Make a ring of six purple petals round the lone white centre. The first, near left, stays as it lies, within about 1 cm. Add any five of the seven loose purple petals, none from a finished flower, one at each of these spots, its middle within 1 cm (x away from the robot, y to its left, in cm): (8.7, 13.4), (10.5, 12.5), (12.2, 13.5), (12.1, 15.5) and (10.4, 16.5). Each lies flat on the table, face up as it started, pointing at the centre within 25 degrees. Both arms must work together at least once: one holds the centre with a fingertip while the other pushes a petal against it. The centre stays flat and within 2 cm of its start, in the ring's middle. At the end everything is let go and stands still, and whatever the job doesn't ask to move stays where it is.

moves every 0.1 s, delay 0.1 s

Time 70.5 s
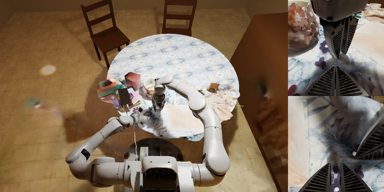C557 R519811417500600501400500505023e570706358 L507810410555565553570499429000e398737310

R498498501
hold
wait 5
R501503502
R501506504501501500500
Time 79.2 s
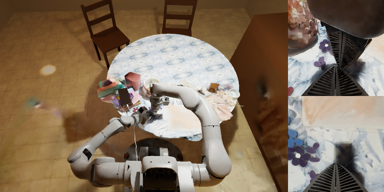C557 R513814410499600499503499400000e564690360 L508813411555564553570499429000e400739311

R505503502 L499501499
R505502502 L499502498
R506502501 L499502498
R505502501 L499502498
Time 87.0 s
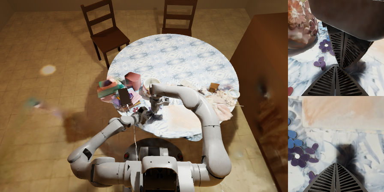C557 R514813410501600500503500400003e564689360 L508813411555564553570499429000e400739311

R502497500500500500517 L499502499
R500497501 L499502499
R499498502 L499502499
R500498502 L499502499
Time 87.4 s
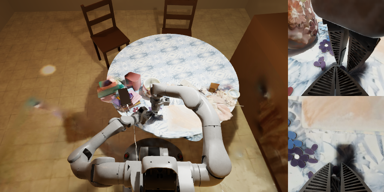C557 R515813409500600500503500400022e565688360 L508813411555564553570499429000e400739311

R500498501 L499502499
L499502498
L499502498
L499502499
L499502499
L499502499
L499502499
L499502499
L499502499
R500502499500500501478 L499502499
R501503498500500501478 L499502498
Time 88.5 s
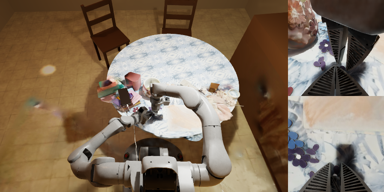C557 R515813409501600500503500400006e565688360 L508813411555564553570499429000e400739311

R501504500500501500494 L499502498
R500505501 L499502499
R500505500 L499501499
R500505498 L499502499
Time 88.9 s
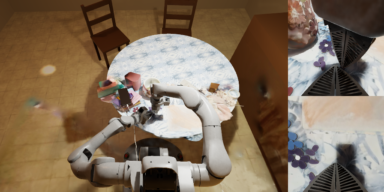C557 R515813410500600500503500400000e565689360 L508813411555564553570499429000e400739311

R500504499 L499502499
R500503500 L499502498
R501503500 L499502498
R501503499 L499502499
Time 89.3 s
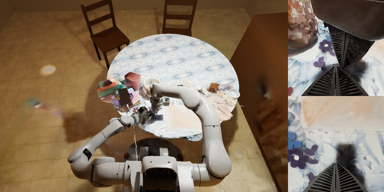C557 R515814409500600500502500400000e565689360 L508813411555564553570499429000e400739311

R501503499 L499502499
R501502499 L499502499
R501502500 L498502499
R501502500 L498502499
R501502499 L499502498
R501502499 L499502498
R501502499 L499501499
R501502499 L498502499
R501502499 L498502499
R501502500 L499501499
R501502499 L499502499
R500502499 L498502499
R498502500 L498502499
R497502500 L499502499
R496502499 L499502499
R496502499 L498502499
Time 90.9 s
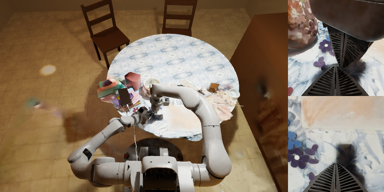C557 R514814410501600500502500400000e564690360 L508813411555564553570499428000e400739311

R495502499 L498502499
R495501499 L499502499
R496501498 L499501499
R496501498 L498502498
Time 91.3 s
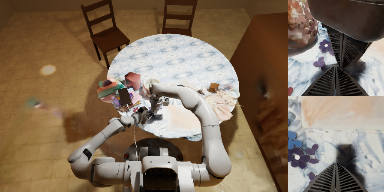C557 R514814410501600500502500400000e564690360 L508813411555564553570499429000e400739311

R496501498 L498502498
R496496499 L499502499
R497492499 L499502499
R500494499500499501523 L499502499
R503496501500499501523 L499502499
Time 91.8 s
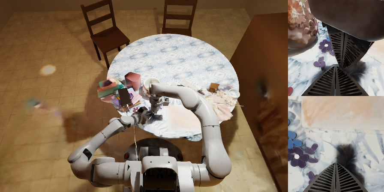C557 R515813409501600500502500400006e564689360 L508813411555564553570499429000e400739311

R501498501500500501516 L499502499
R501498502 L499502499
R500498502 L498502499
R500498502 L498502499
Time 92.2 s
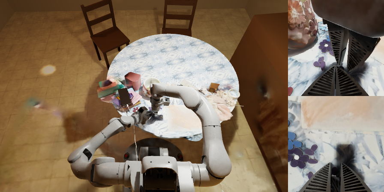C557 R515813409500600500502500400021e565688360 L508813411555564553570499429000e400739311

R500498502 L499501498
R500498502 L499501499
L498502499
L498502499
L499501499
L499501499
L499502499
L499502499
L499501499
R501494501500501500500 L500496501
R502488502500502500500 L501492503
R510490512500513500500 L500487502
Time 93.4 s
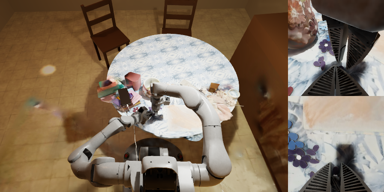C557 R515811410500600500502500400021e565688360 L508813411555565553570499428000e400739311

R517494521500523501500 L499482501
R524501526500528500500 L495483499
R526506526500529500500 L492485496501499499500
R517510517500521500500 L482478488502497499500
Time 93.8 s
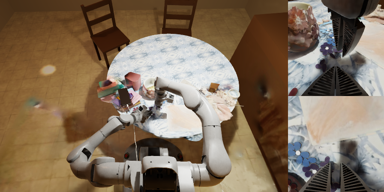C557 R525809421500600501466501406021e565692359 L506807411555565553570499429000e397736309

R509513509499513500500 L475470481502495498500
R501509502499506500500 L470468474502495498500
R500506498 L466468469502495498500
R501503498 L465474466501495499540
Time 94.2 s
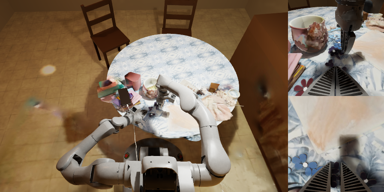C557 R526811423500600500456500410021e562699359 L493790405552560561576500435000e389728296

R502502499 L467483463500495499540
R502502498 L475492466499496499540e493483451
R502502499 L483502466497497498526e499498455
L488500478499497498516
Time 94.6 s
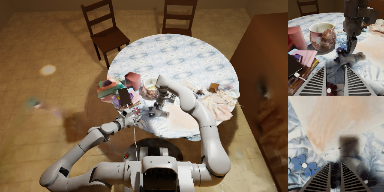C557 R527812423500600500455500410021e562699359 L481782395549558566580501440054e383718279

L493502485499498499506
L497499493
L499499498
L501498501
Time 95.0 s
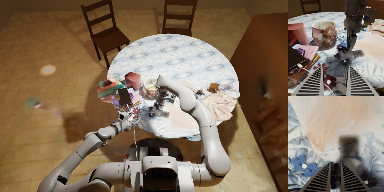C557 R527812423500600500455500411021e562699359 L479783391548558566581499441059e383718271

L501497501
L500497501
L500497501
L500498501
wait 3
R499503500500504500500
R498507501500507500500
